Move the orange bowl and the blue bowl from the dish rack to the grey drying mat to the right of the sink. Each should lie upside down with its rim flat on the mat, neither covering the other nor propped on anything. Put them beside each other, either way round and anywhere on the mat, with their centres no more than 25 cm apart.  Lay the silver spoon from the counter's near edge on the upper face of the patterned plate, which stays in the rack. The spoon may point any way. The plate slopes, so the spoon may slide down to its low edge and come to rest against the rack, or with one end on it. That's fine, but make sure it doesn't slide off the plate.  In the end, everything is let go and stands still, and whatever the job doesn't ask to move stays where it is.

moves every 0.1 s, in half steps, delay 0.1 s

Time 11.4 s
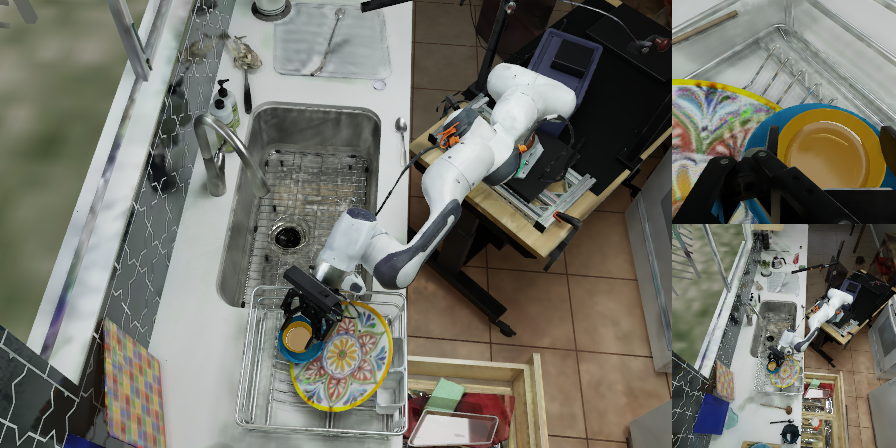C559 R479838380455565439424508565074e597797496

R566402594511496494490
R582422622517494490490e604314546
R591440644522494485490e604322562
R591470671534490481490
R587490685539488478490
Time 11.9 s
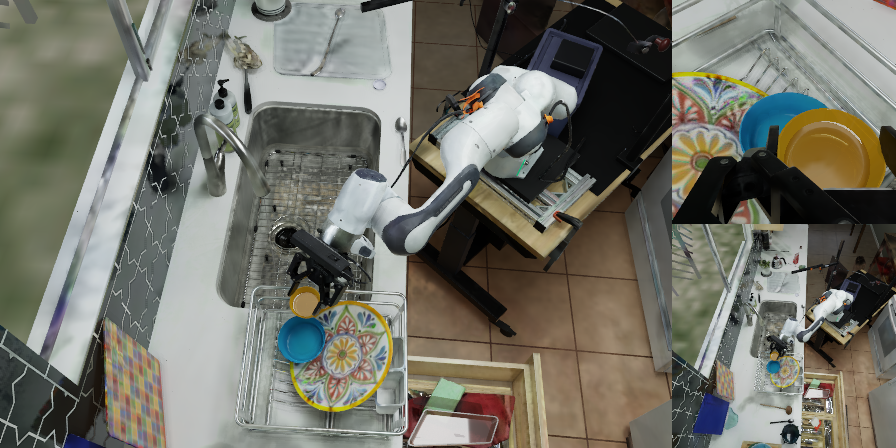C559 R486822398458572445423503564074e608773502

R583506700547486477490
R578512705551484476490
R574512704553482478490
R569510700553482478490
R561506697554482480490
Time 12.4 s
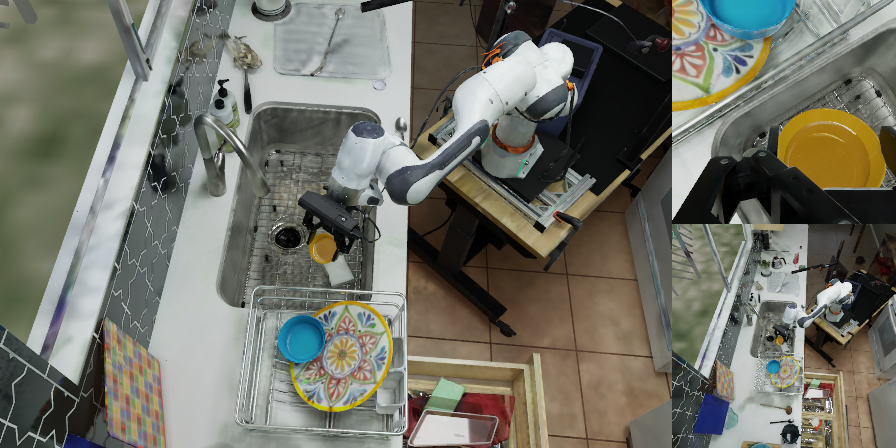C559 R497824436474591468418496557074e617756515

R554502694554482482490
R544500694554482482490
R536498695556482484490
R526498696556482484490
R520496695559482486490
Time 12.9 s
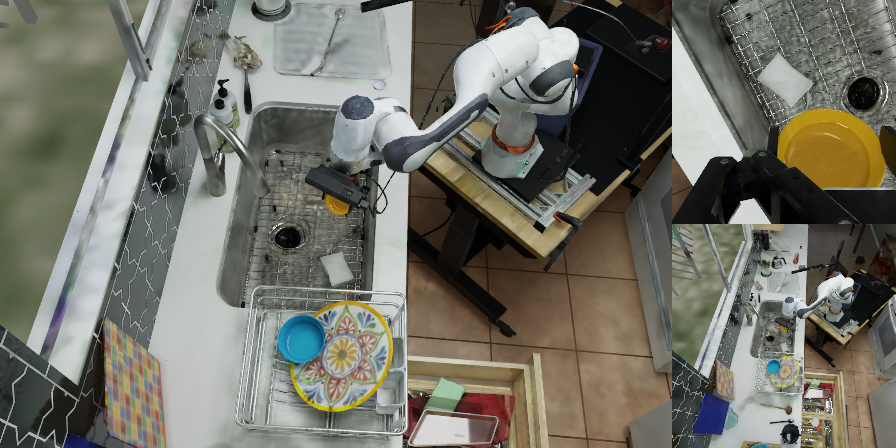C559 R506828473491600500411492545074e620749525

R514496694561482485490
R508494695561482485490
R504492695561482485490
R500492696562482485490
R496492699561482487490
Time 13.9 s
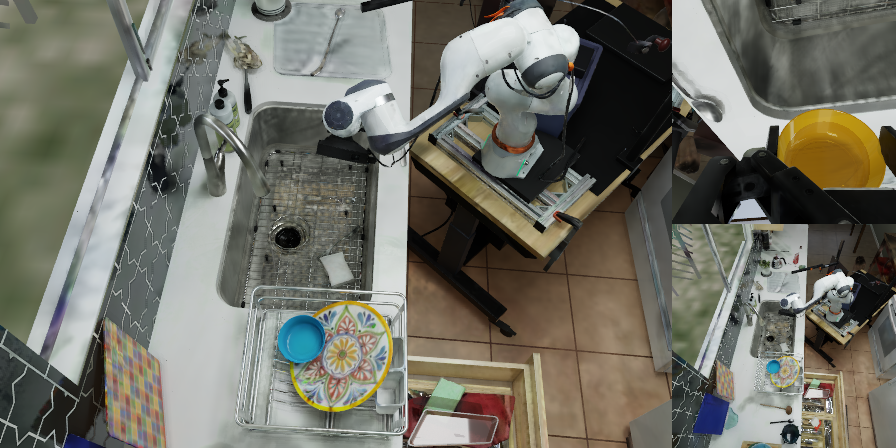C559 R514836548510576564402496520074e618747529

R474500696540484496490
R470502696538484499490
R466504697534486499490
R463502695530486500490
R461502693528486500490
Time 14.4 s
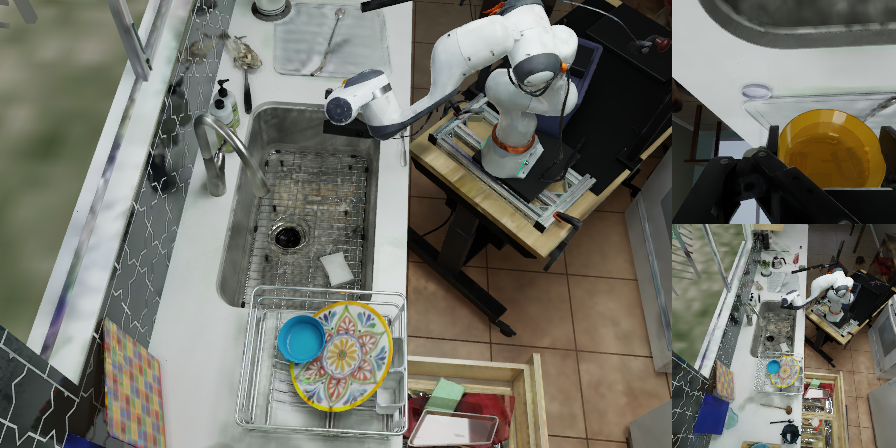C559 R516842584512562578401500515074e615747531

R459500694528486500490
R461500690529486502490
R460500684527486502490
R458502674522488501490
R457502664520490501490
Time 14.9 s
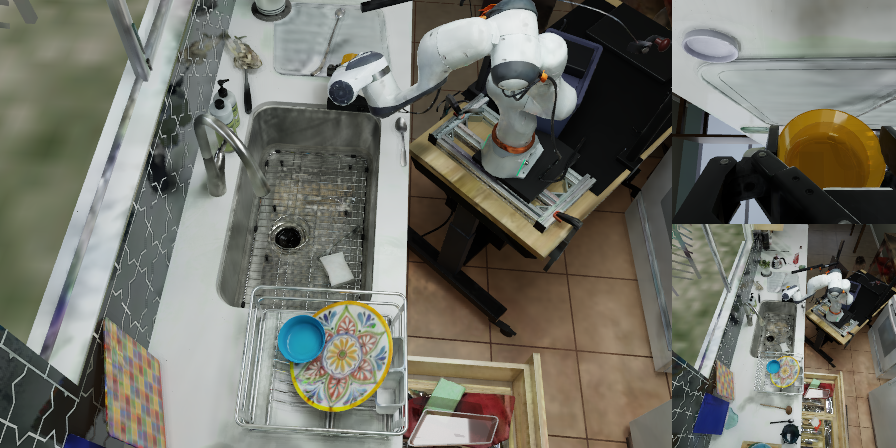C559 R517849618511554583401502512074e607751532

R456504656516490502490
R455508648514490502490e417550516
R454508628514490502490
R451504610512490502490
R448500588512490502490
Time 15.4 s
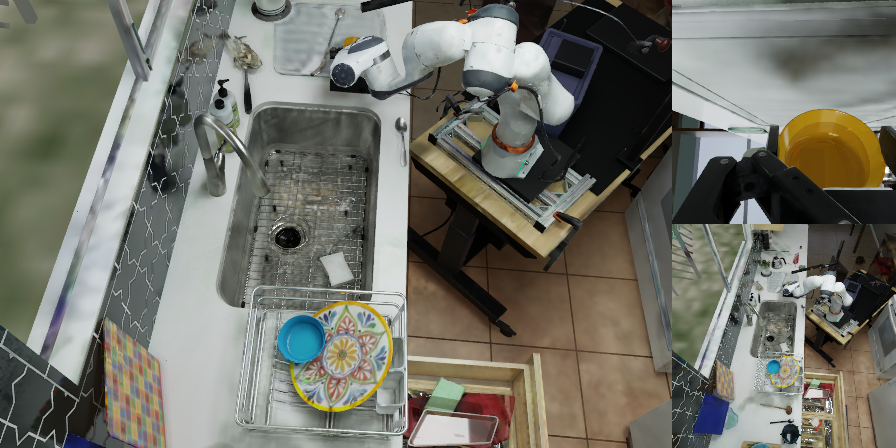C559 R519857644511552585401502512074e595758534

R446498574512488502490
R447490552512488502490
R446482534510488503490
R446476520510490503490
R447474514508490503490
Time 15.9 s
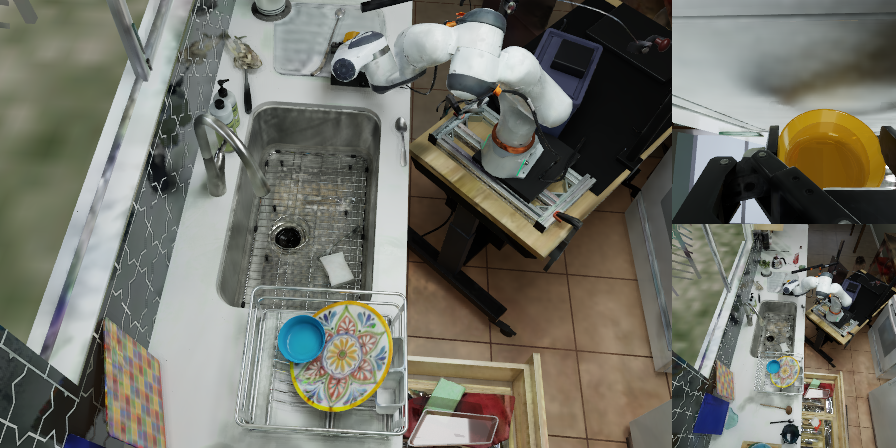C559 R519860652510551585401502511074e589762536

R449474513508490503490
R452474515508492503490
R460476514507494503490
R473484510507496503490
R487494506
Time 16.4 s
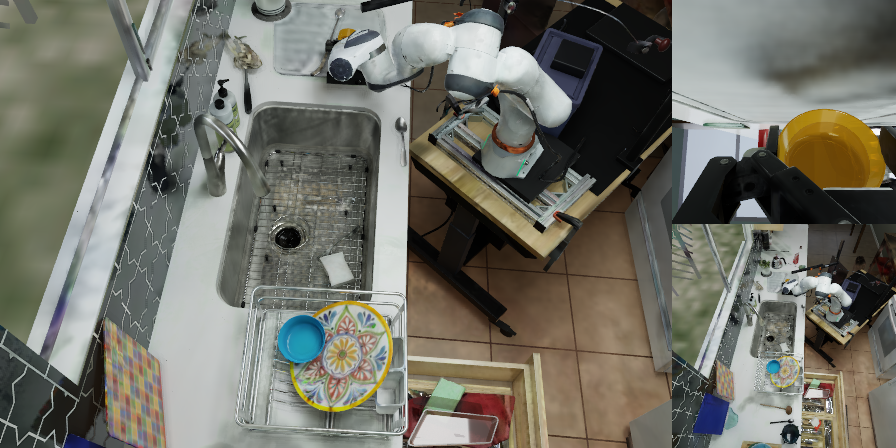C559 R513857653507548587400501507074e588763536

R496500501
R500504498
R502502498
hold
hold
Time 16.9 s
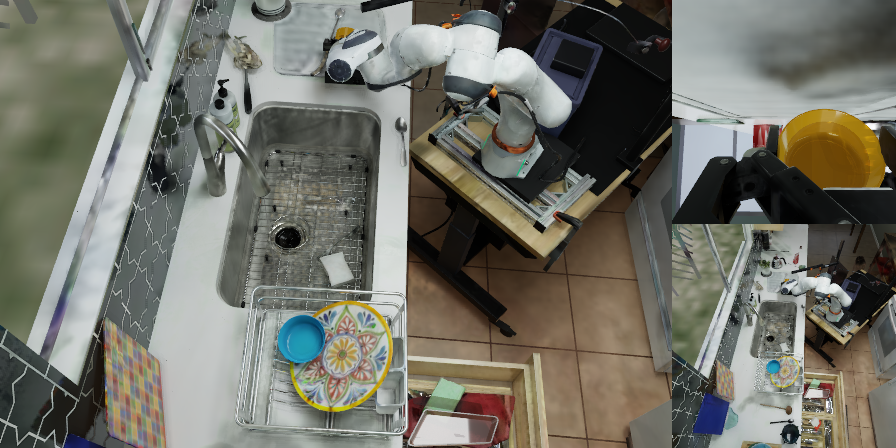C559 R512857653506547588400500507074e587764536

hold
hold
hold
hold
hold
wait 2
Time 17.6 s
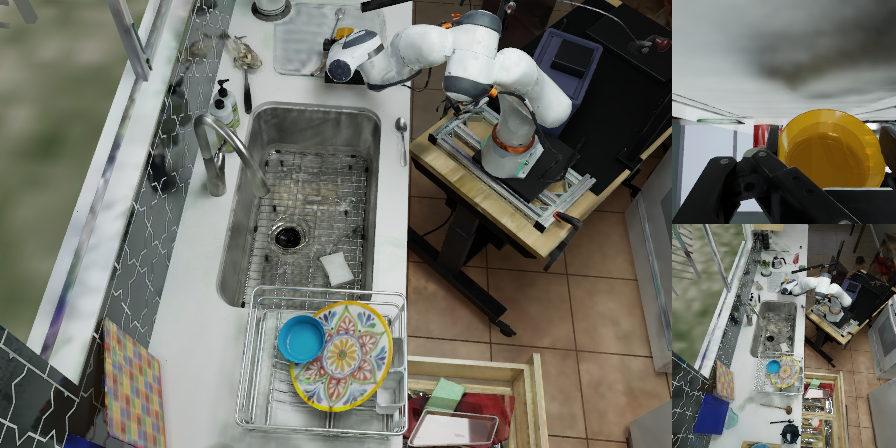C559 R512857653506547588400500507074e587764536

hold
hold
hold
hold
hold
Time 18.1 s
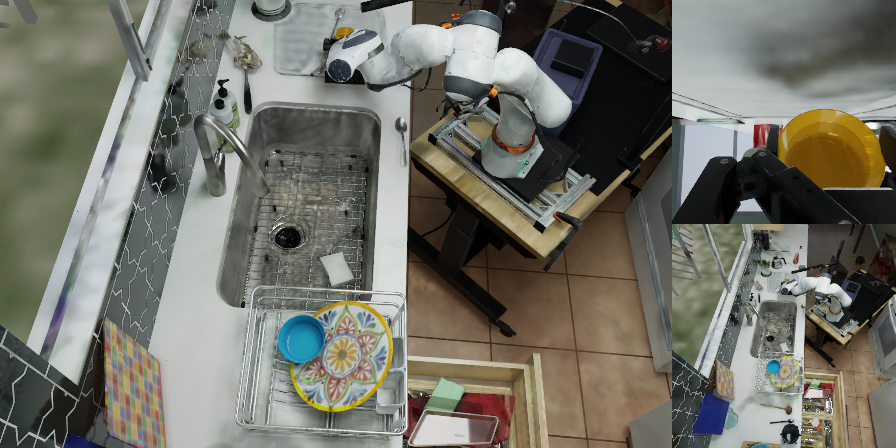C559 R512857654506547588400500507074e587764536

R501500496
R501500496
R502500498
R504500497
R504502499
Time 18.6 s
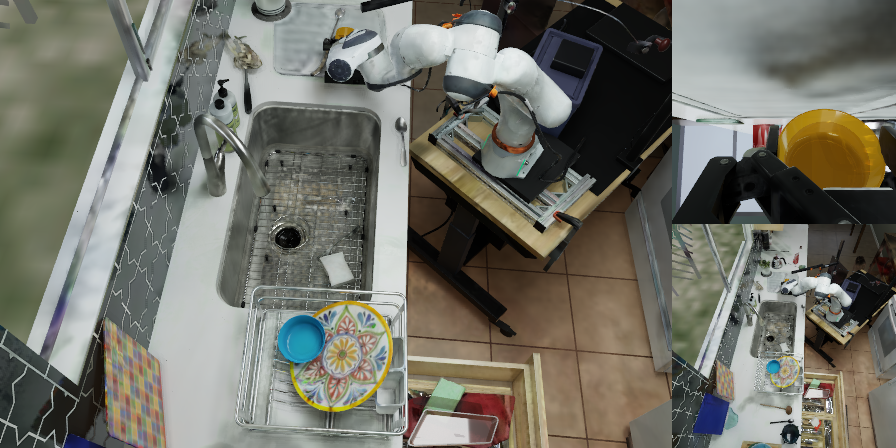C559 R512856653506547588400500507074e587764536

R504502499
R504502499
hold
hold
hold
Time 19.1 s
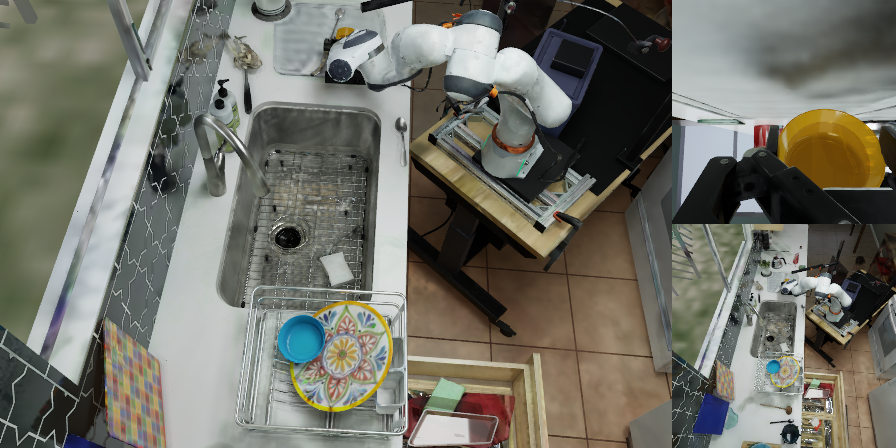C559 R512857653506547588400500507074e588764536

hold
hold
hold
hold
hold
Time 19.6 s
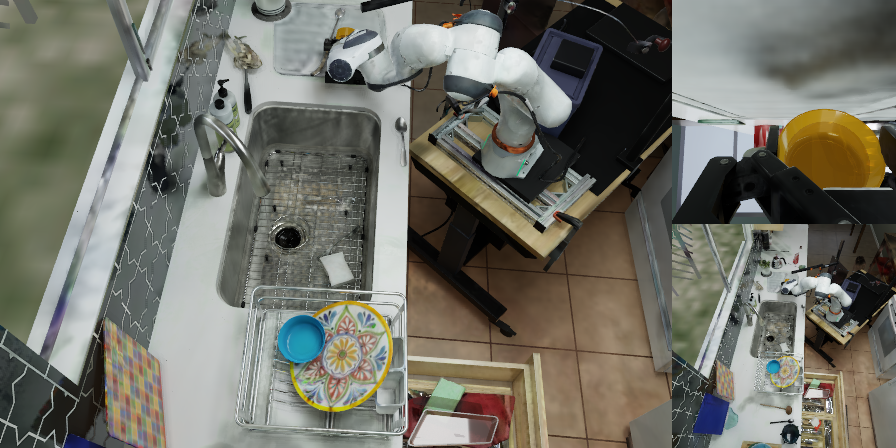C559 R512857653506547588400500507074e588764536

hold
hold
hold
hold
hold
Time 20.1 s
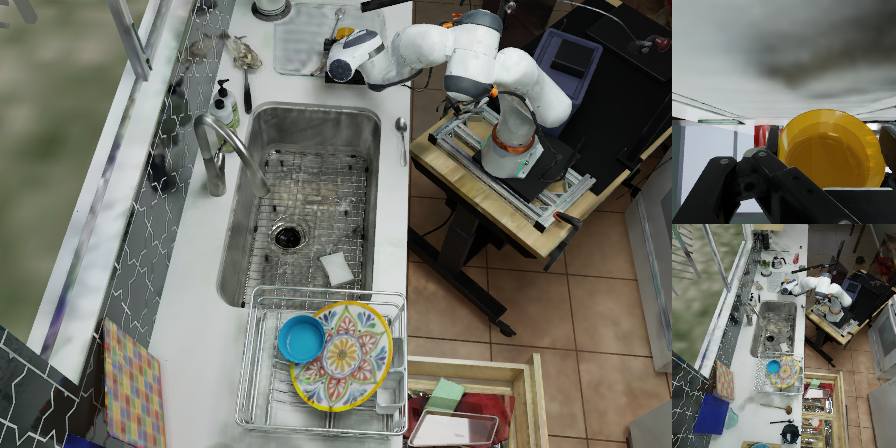C559 R512857653506547588400500507074e588764536

hold
hold
hold
hold
hold
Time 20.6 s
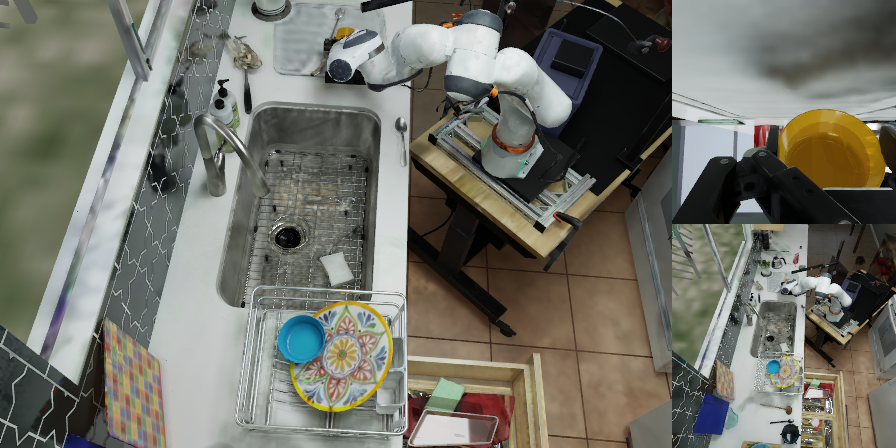C559 R512857653506547588400500507074e588764536

hold
hold
hold
hold
hold
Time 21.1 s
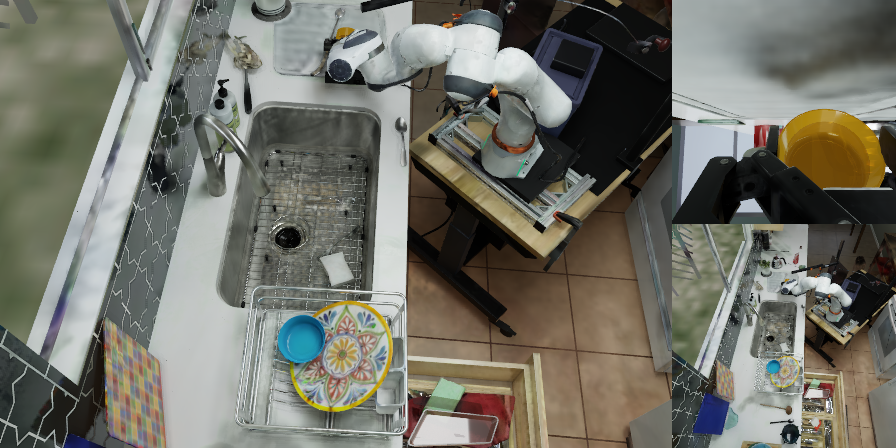C559 R512857653506547588400500507074e588764536

hold
hold
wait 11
R500510500502500500490
R500522500506500499490
R499526494
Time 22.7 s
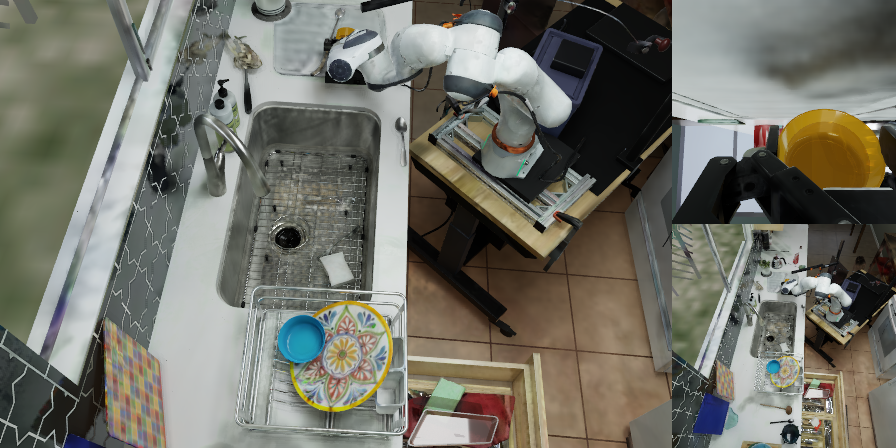C559 R512857653506547588400500507074e588764535

R496530488
R495528477
R493526469
R493520452
R495516438
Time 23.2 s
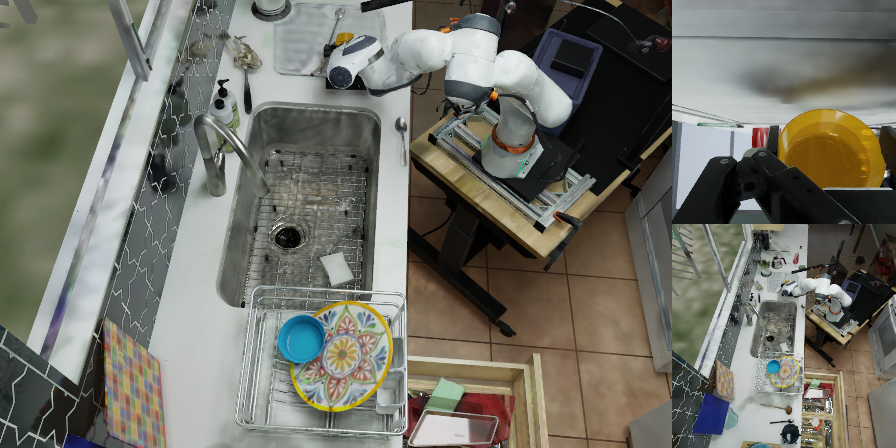C559 R512860649505546588400502505074e588765533

R497512420503504504515
R500512403503506504515
R503504393501508504515
R506498388499508504509
R508484398496510503500
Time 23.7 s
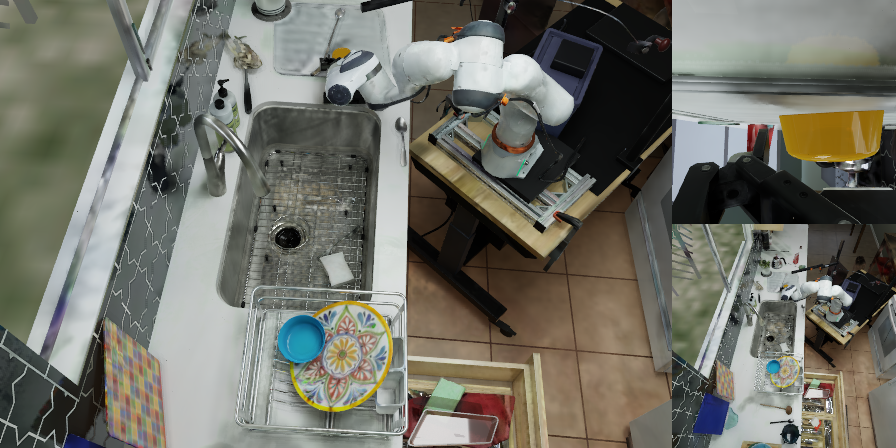C559 R509860633503544590400502503089e592764527

R509476410494510503500
R513476434494510503500
R513478452494508503500
R512488474494508503500
R514494488496508503500
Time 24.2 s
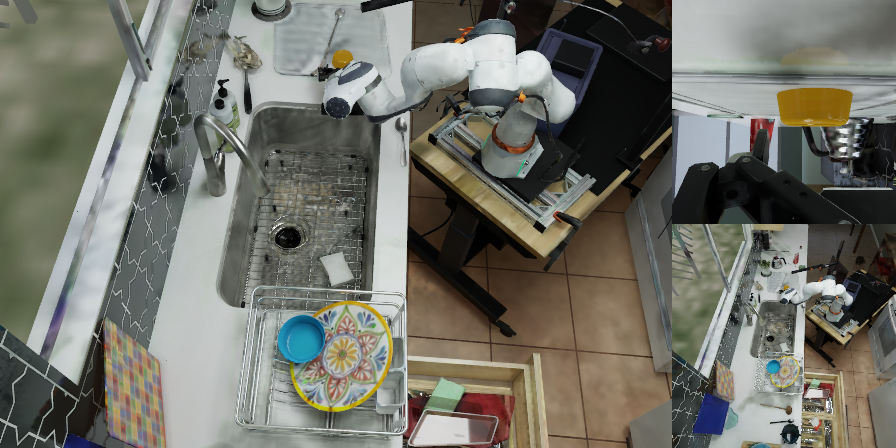C559 R508855620503544590400500503089e598761524

R515500494496508501500
R516504496498508500500
R514504496498508500500
R513504494498508500500
R509504495498506500500
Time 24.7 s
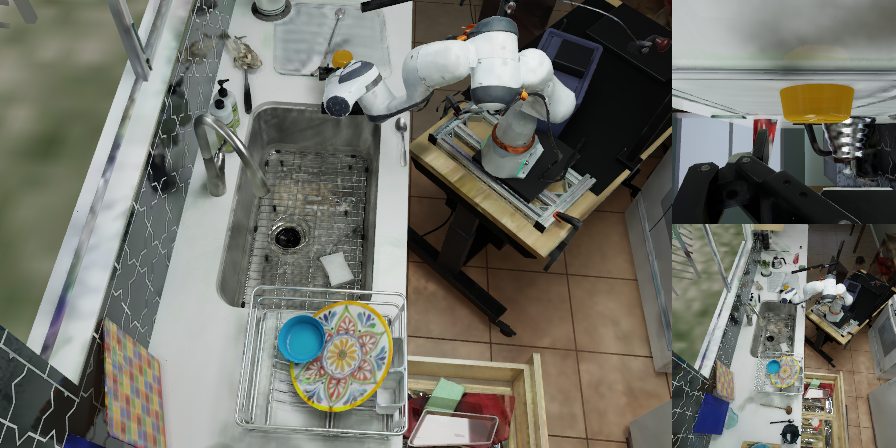C559 R509854620505545589400500506089e599760525

R505502495
R501502496
hold
hold
hold
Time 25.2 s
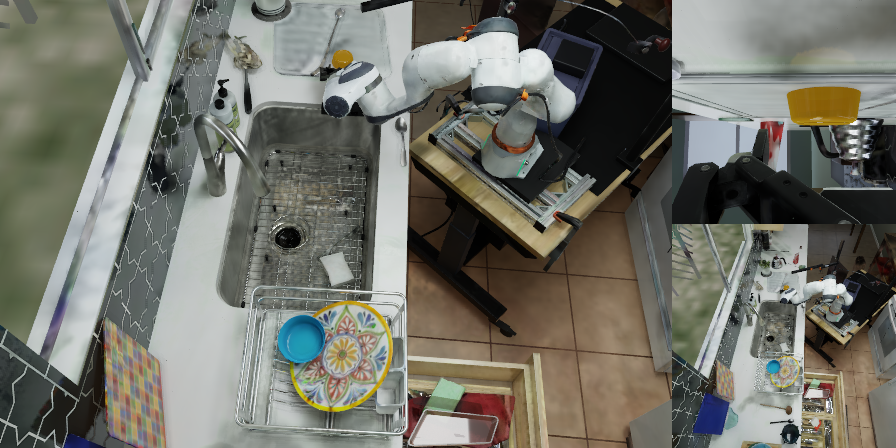C559 R510855619506545589400500507089e599760525

hold
hold
hold
hold
hold
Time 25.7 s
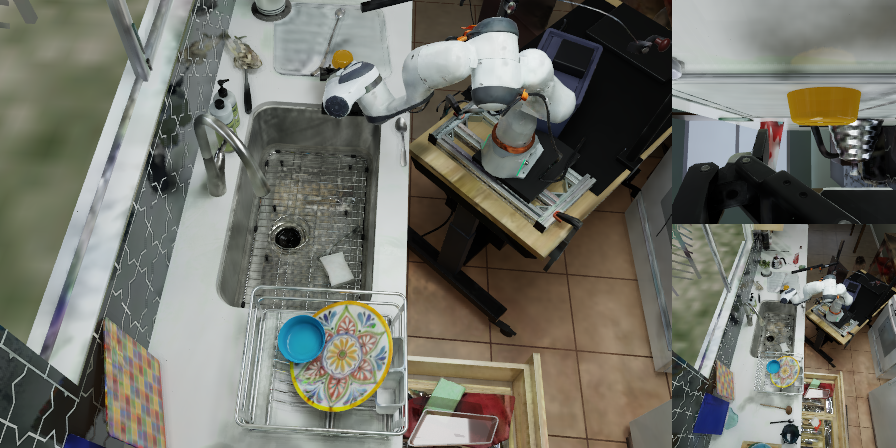C559 R510855619506545589400500507089e599760525

hold
hold
hold
hold
hold
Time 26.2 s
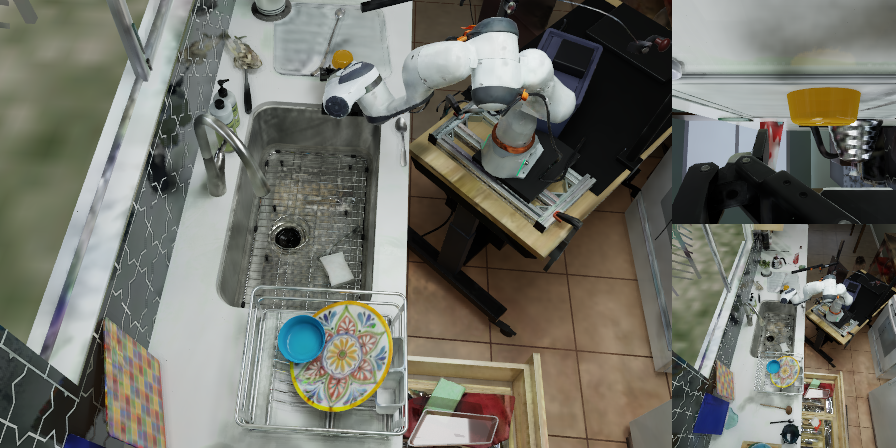C559 R510855619506545589400500507089e599760525

hold
hold
hold
hold
R497476468
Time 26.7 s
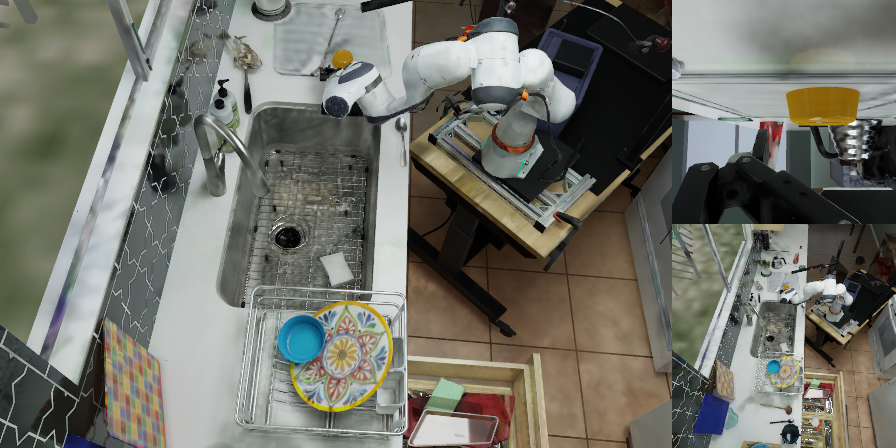C559 R510855619506545589400500507089e600759524

R495450434
R497436391492500503500
R500430359484500504500
R509436337473500508500
R516444328465500509500
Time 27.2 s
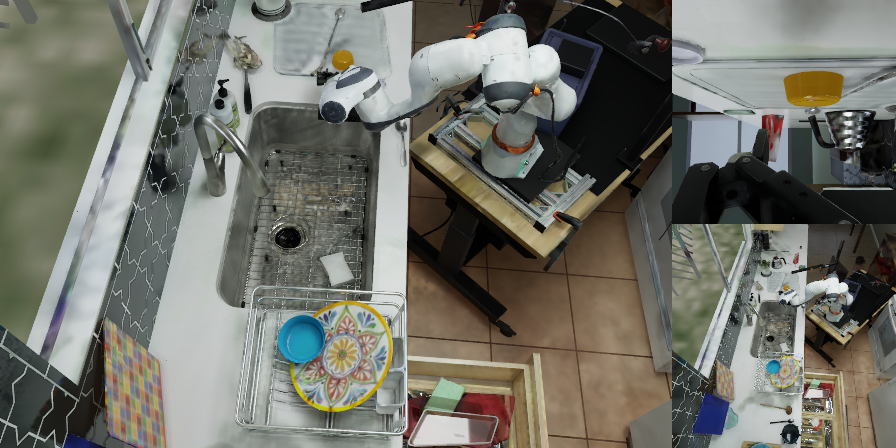C559 R508845601507548587400499508089e607754526

R519450325459500510500
R521456323455500511500
R519458323453500511500
R517462322453500513500
R514464318452502515460
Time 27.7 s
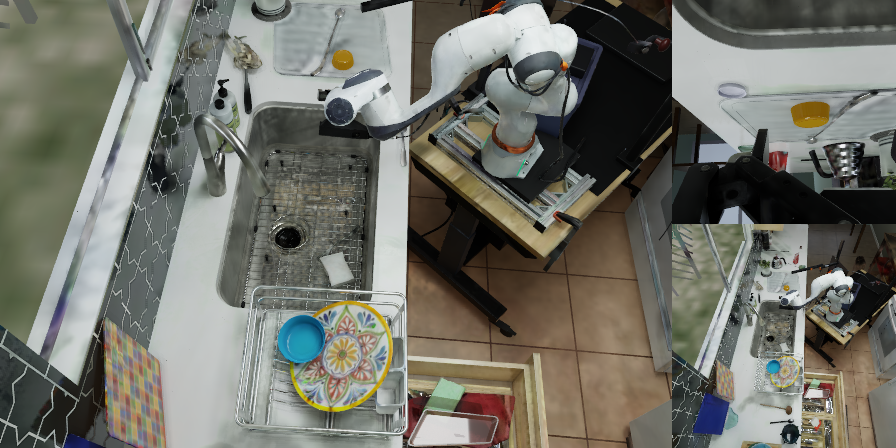C559 R510836566503569572400495508089e618746534

R512466316452504515460
R510470315450506517460
R508470315450508517460
R505474313450508517460
R504476314450510517465
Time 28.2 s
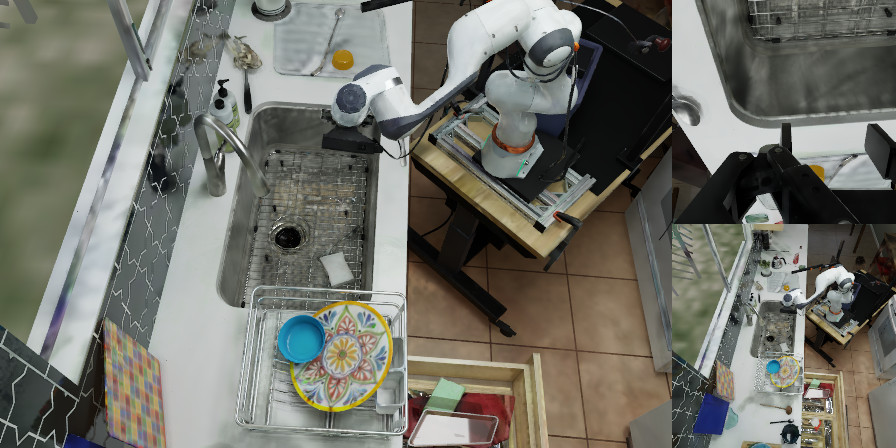C559 R511829531497589545401491510049e622742540

R497478312448510520474
R491482311448510520483
R489486312446510520493
R487488312446510520500
R487490312446512520500
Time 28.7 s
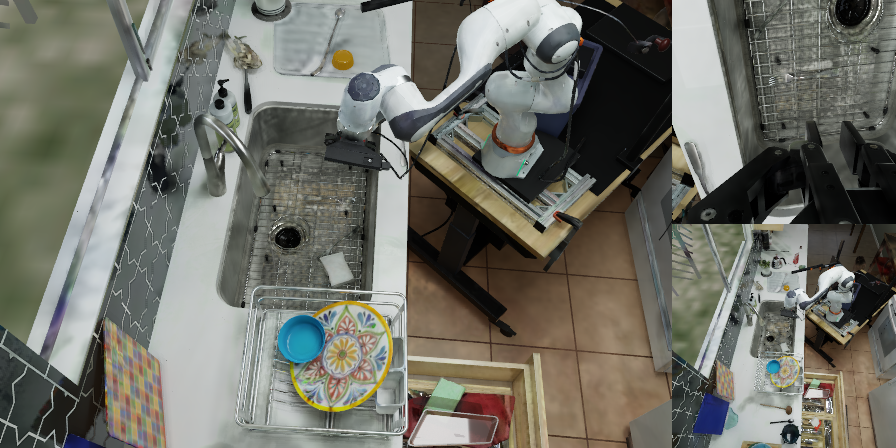C559 R510824495489599512402487515023e624742541

R487492312448512518500
R487496312448512518500
R483500312450512517500
R481508313452514517500
R479514313454512517500
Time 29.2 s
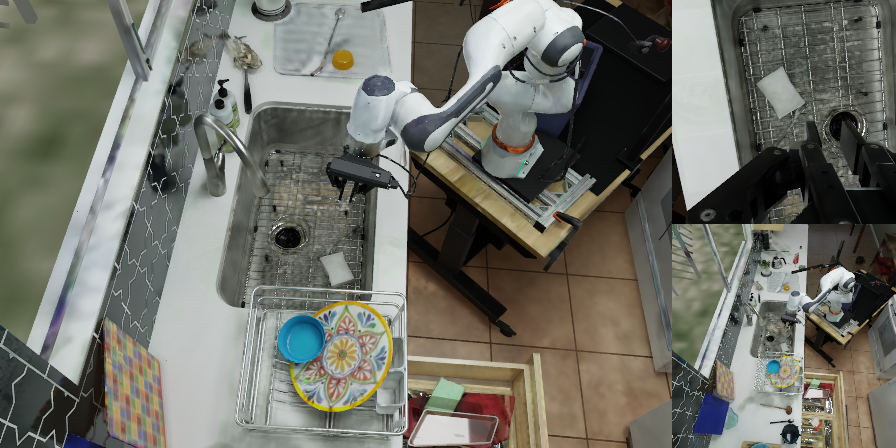C559 R510818458480595475404485522024e624743536

R475518314454512517500
R472522316456510516500
R466528319458510516500
R462530320458510516500
R460536322460510516500
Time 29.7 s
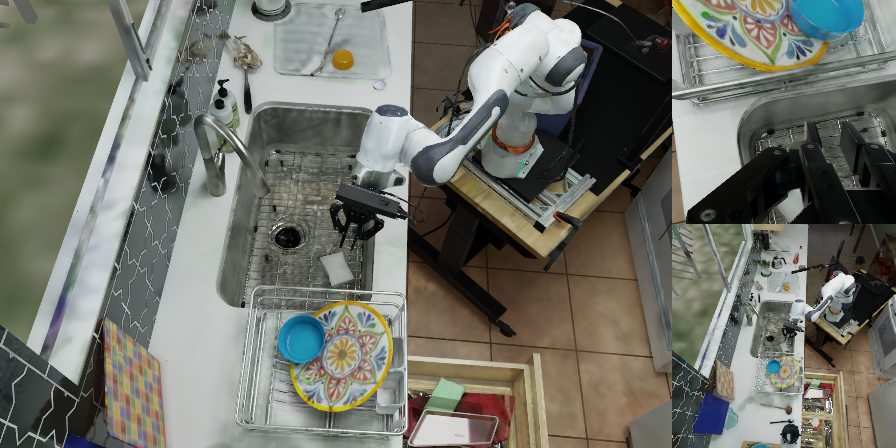C559 R510816422472579446405487530024e623749524

R459540324460510516500
R454560347469510512500
R448580366477510511500
R441602395489508508500
R437618416497508505500
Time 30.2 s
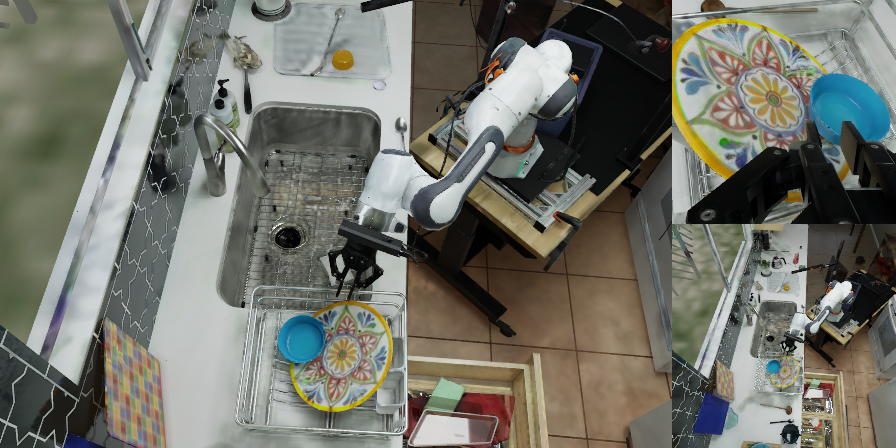C559 R507821393467563430407488534024e617760509

R438612432501508504500
R443598441501508504500
R456572460501508504500
R470552474500508502500
R480538487500508500500
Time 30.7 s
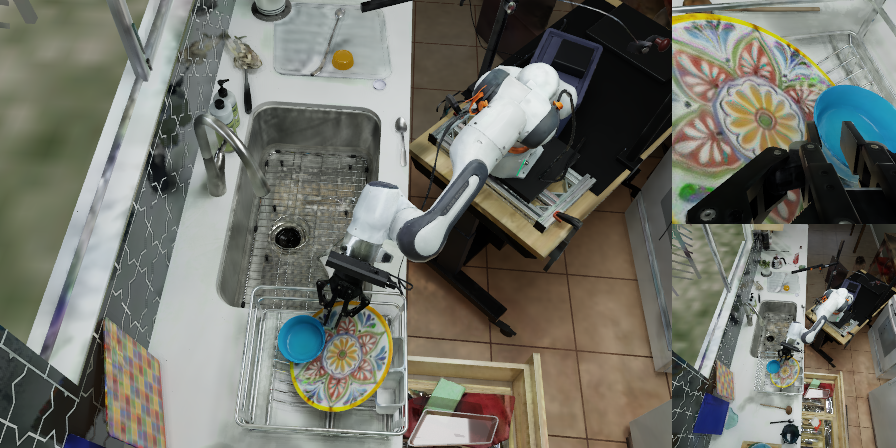C559 R500832384466563430407486533024e610772500

R487534494500510500500
R490534497500510498500
R492538499502510498500
R492538501502508498500
R494528501502506500500
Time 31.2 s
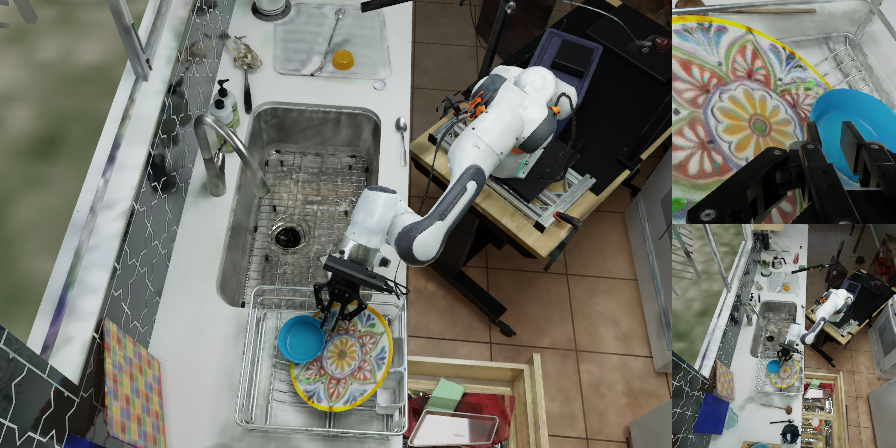C559 R499835383465563431407487535024e609775499

R498514500
hold
R504492499
R504492499
R502494502
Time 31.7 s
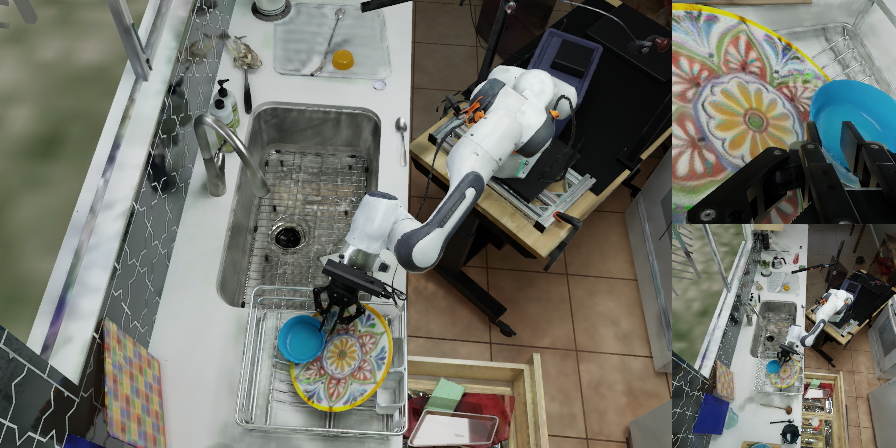C559 R498837382463563431408487537024e609777498

R503498504
R501500506
R501500506
R503500506
R503500506
R505502503
R505502503
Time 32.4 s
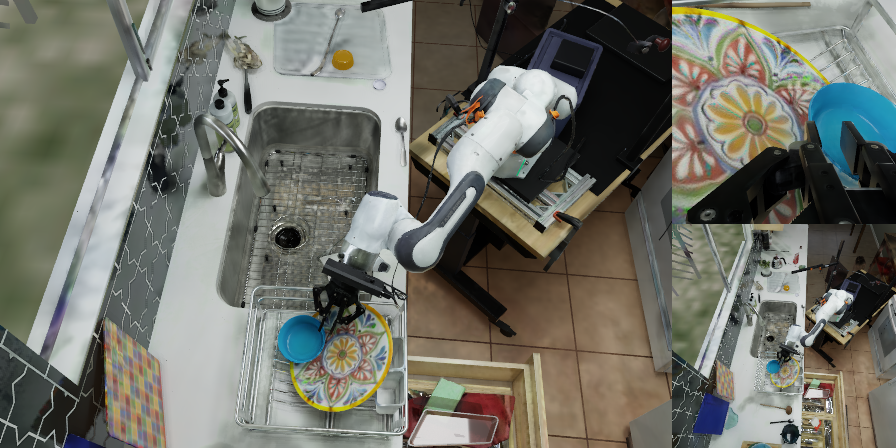C559 R498836383463563431408486537024e609777498

R505502503
R505502503
R503502504
R503502504
R503500504
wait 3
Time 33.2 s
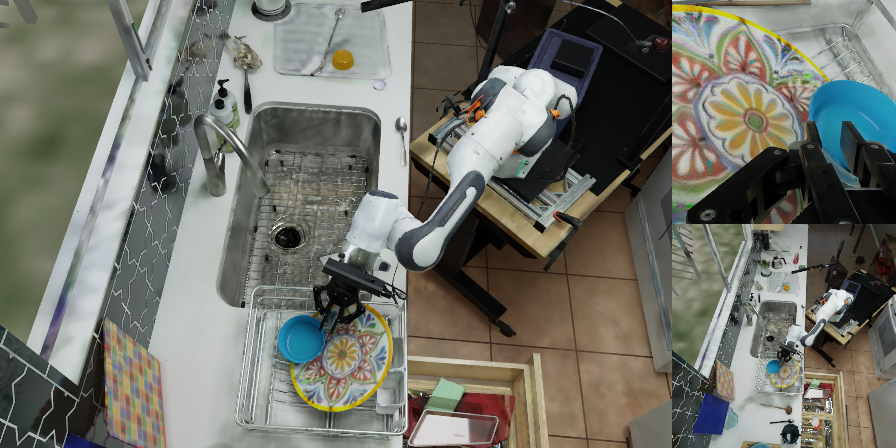C559 R498836383463563432408486537024e609777498

hold
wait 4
R494508489
R491518479
R485526468
R478532459
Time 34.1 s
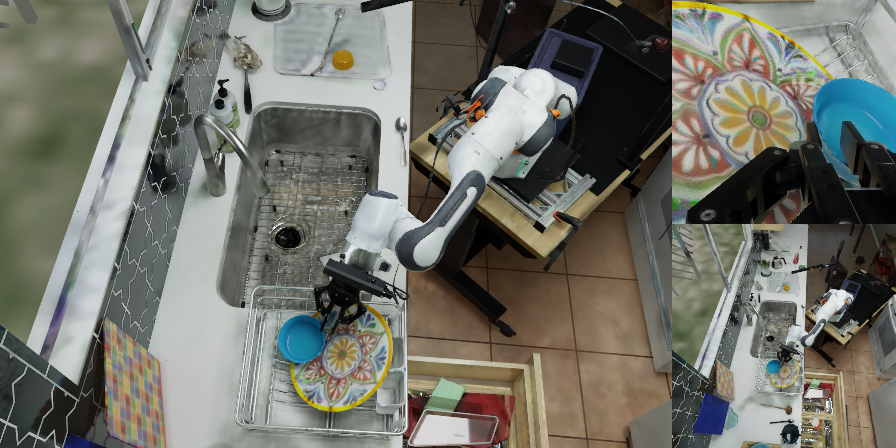C559 R499838383464564432408487536024e609778497

R473534453
R469532454
R468528458
R471518466
R471514470
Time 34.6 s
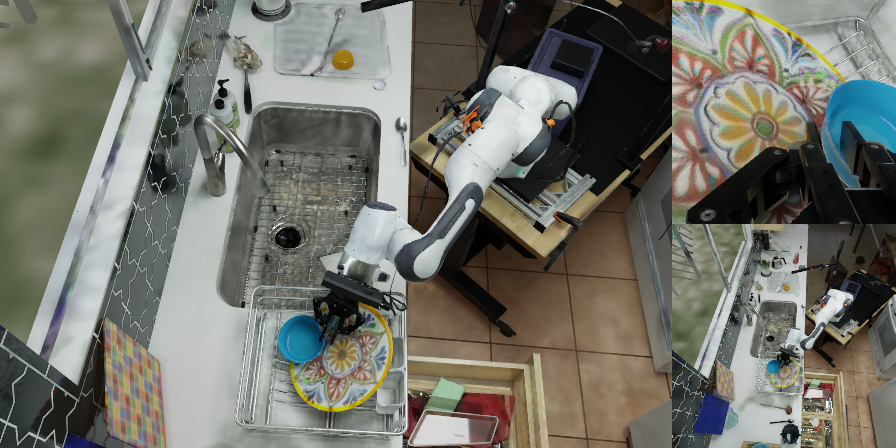C559 R498843378464564432408487536024e607783495

R474512471
R476514471
R476516471
R478516471
R478514475
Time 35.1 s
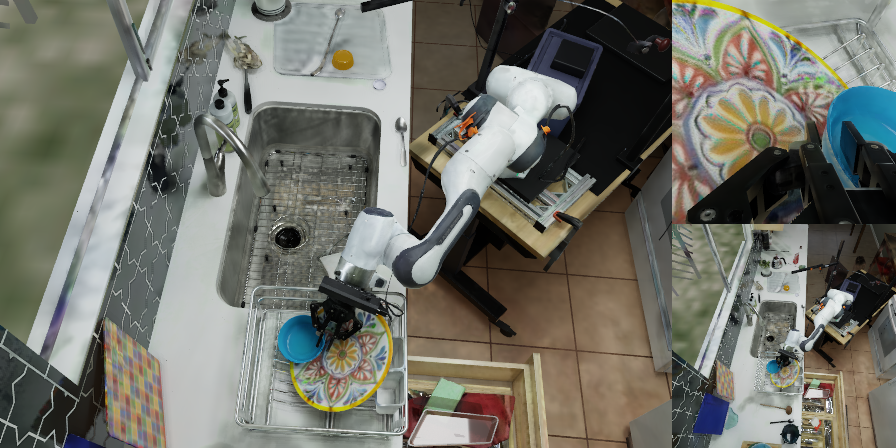C559 R496844375464564432408487536024e606788494

R481510479
R483508482
R486506486
R486506486
R488502488
